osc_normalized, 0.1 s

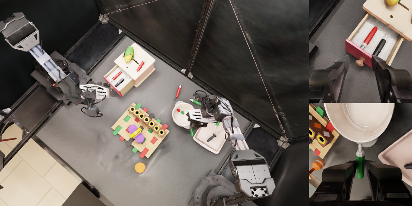R 186 -193 97, -46 12 -88, 57 -72 -40, 13. L 94 259 127, 59 14 -79, 45 -88 18, 39. Camera -63 -174 1107, 22 18 -96, 61 -79 -1

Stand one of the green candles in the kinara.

[-0.051, 0.070, 0.033, 0.165, 0.035, 0.156, 1.00, 0.015, 0.003, 0.010, -0.067, 0.033, 0.223, -0.11]
